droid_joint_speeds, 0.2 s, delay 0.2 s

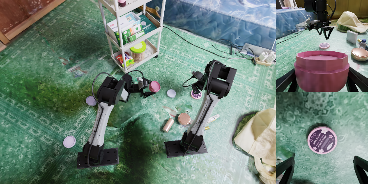R joints -31 141 93 -41 -2 -57, 382 -453 91, 5 2 -100, 44 -90 0, 98. L joints -25 153 74 64 65 19, 393 -119 161, -1 -99 -10, -99 2 -10, 73. Camera -114 14 1070, 47 -3 -88, -11 -99 -2

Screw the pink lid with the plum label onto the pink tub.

[-0.01, -0.03, -0.03, 0.02, -0.03, -0.02, 0.00, 0.00, 0.00, 0.00, 0.00, 0.00, 0.00, 0.67]
